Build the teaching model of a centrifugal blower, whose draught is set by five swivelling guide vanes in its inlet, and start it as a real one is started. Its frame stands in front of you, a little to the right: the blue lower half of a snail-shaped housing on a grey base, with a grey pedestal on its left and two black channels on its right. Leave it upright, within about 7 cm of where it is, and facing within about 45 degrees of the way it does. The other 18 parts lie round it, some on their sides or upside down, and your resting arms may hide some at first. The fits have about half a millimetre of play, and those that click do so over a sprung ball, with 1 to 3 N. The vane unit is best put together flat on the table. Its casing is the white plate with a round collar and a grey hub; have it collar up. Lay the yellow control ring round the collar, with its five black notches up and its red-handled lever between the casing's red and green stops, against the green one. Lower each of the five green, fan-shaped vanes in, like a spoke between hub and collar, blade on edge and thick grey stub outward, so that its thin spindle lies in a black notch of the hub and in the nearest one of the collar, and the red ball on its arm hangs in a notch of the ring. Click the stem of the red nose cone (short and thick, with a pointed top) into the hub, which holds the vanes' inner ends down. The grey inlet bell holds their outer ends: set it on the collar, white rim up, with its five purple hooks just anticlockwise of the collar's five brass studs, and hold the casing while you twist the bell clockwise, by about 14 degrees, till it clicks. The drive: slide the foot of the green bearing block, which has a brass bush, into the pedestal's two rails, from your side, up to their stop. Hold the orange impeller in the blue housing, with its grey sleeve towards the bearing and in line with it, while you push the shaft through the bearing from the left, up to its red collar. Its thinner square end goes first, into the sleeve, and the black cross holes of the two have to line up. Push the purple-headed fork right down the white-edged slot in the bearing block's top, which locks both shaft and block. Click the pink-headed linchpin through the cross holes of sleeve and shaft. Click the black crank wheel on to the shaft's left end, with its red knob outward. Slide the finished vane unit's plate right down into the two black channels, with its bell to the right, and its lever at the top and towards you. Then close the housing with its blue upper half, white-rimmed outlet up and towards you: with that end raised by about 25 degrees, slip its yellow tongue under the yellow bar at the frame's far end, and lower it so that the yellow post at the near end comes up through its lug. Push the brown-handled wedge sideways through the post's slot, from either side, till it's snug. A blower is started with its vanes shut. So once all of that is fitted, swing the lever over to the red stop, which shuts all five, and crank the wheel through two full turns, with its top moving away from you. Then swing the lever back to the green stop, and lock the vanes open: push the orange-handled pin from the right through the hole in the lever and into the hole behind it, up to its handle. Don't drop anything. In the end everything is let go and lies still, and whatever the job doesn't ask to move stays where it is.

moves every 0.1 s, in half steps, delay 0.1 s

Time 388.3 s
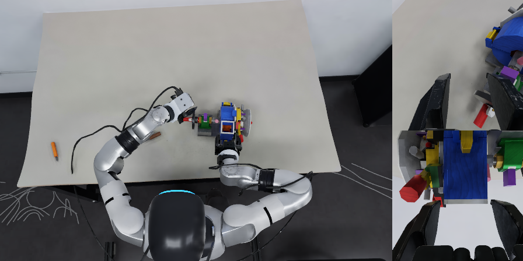C570 R525726329506549587400501506051e566691279 L491725355563554555551524418035e434697296

R492456506495508511500 L416558452487510492500
R488448528490514517500 L418558451487514492500
R484444543486520522500 L410558454490512493500
R483448552483528527500 L413558454489512491500
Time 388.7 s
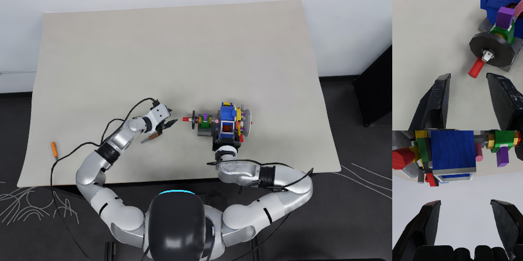C570 R521715334507553584401491514051e563687283 L473736345569556546548512413035e422701286

R482454550479530532500 L404560456488510494500
R483470537478534538500 L405560458488510494500
R482480526478536541500 L402564457488508494500
R483500507479534540500 L422556467489506495500
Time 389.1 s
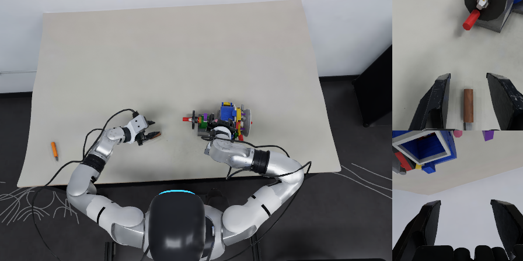C570 R518711340510564576408477532051e558685289 L459745339574555539544504410035e418704280

R485506496484532536500e480486517 L439550477492504496500
R488516487488526528500e487484509 L465542486494502499500
R490526480489522523500 L483540490494502499500
R493528480492514516500 L495532494
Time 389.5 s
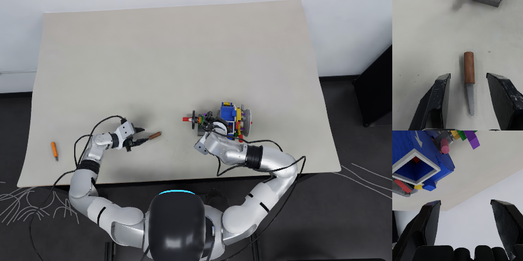C570 R516714338510572569419465548051e555684292 L451751337575555536542502409035e418708279

R495518484495510511500 L501528494
R500506493499506506500e497488500 L498522494
Re497484500 L500518493
L497514492
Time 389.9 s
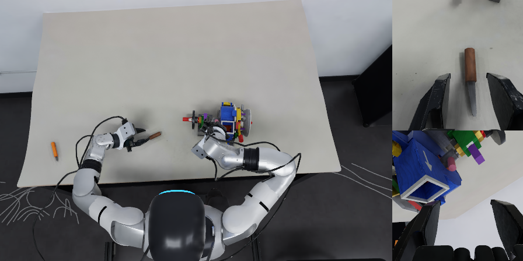C570 R515717336509574566423463552051e555685293 L452753337576555536542502409035e419709280

L499512491
R500494503 L499512491
R500494503 L499512491
R500494503 L500510493
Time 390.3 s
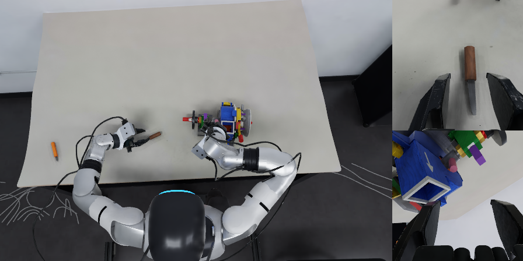C570 R515717336509575566423463552051e555684292 L452754337575555535542501409035e419709280

R500496503 L499506496
hold
hold
hold
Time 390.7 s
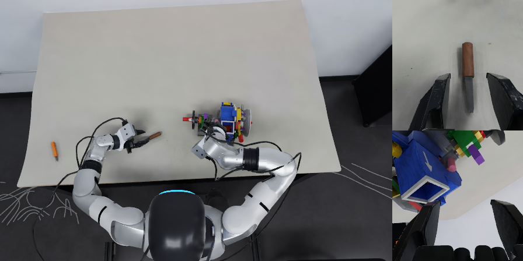C570 R515717336509574566423463552051e555684292 L452755336575556535542500409035e420710280

L511506505
L519514509
L516512508
L510510510
L511508509
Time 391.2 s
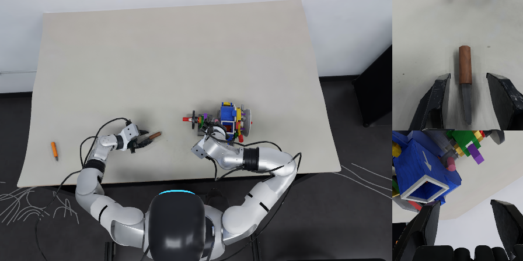C570 R515717336509574566423463552051e555684292 L455757337576555534541499409035e421711281

L516510508
L507506507
L507506507
L509506509
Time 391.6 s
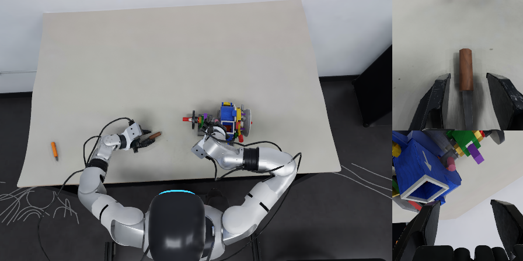C570 R515717336509574566423463552051e555684292 L457759338576555534542499409035e422712282

L513508508
L511508509
L507506507
L502502506
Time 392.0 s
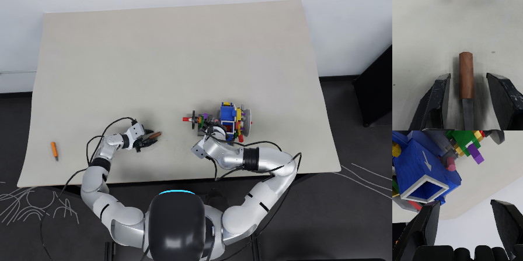C570 R515717336509574566423463552051e555684292 L459760338576555534542499409035e423713283

L498498504
hold
hold
hold
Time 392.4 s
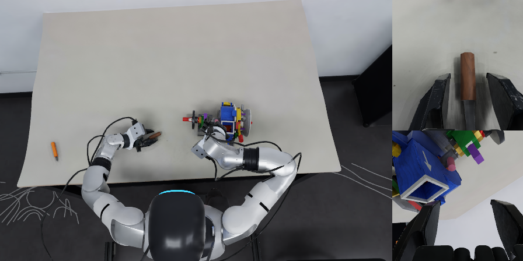C570 R515717336509574566423463552051e555684292 L459760339576556534542500409035e424713283

hold
hold
hold
L500500500499502498470
L500502500499502498470
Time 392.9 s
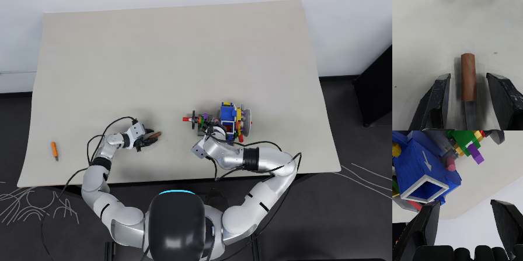C570 R515717336509574566423463552051e555684292 L459760339576556534542500409023e424713283

L500500500502500499483
L500500500502500499493
L503500498500500500493
L498500501500500500493
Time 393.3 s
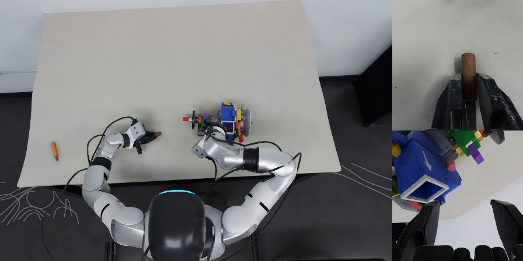C570 R515717336509574566423463552051e555684292 L459760339576555534541500409013e424714283

hold
hold
hold
hold
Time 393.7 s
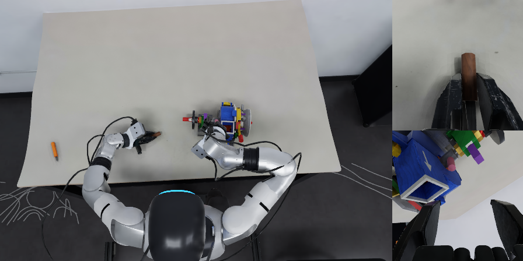C570 R515717336509574566423463552051e554684293 L459760339576555534541500409013e424713283

hold
R491496494490506510477 L503488500
R483492490482514520477 L502476499
R473486483470522534487 L509460496504500499490
R468486479463526541500e481478508 L510448497510500497490
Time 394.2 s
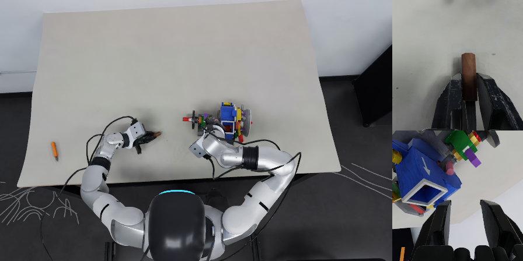C570 R512715334504582557433460562028e552682294 L459756339575556535541502409013e421711281

R462480475456532549500e481476508 L535434487528504494490
R460482472450534551500 L548426480544504493490
R457486472447534553500 L563418471559506492490
R457480472450534554500 L580414467567510491490
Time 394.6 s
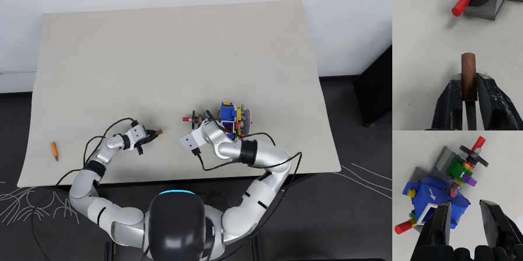C570 R506712331489592537455462581028e550680295 L464747336577546545540520411013e417708277

R456478473450536554500e486494508 L583410465572512490490
R456480473450534554500e489494505 L580408464575510490490
R460492479459528542500 L571416466569508492490
R464504484471520531500 L563424467561508493490
